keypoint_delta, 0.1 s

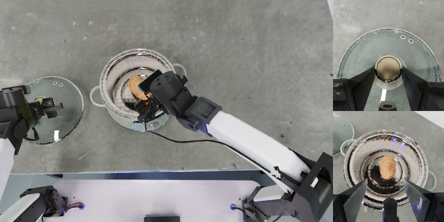R -45 727 313, -46 73 51, 74 -2 68, 68. L -390 810 311, -11 80 60, 98 0 18, 45. Camera 913, 0 94 34, 100 0 0

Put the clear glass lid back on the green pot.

R501502489504497510500497500 L502464503453498496542497512
